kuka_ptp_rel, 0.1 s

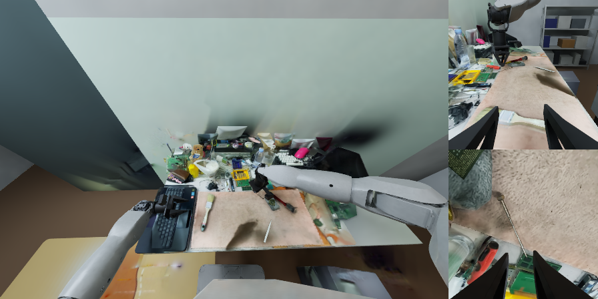R joints -62 -42 97 90 63 54 43, 525 -144 45, 0 0 -100, -47 88 0, 27. L joints -11 41 -8 -85 40 -20 84, 396 257 128, 6 -100 0, -100 -6 1, 50. Torso joints -205. Base. Camera 157 59 801, 69 0 -72, 0 -100 0

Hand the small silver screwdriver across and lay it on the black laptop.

R: PTP_REL {A1 0.10, A2 0.14, A3 0.04, A4 -0.22, A5 0.16, A6 0.00, A7 -0.13}
R: GRIP(26.8)
L: GRIP(48.9)
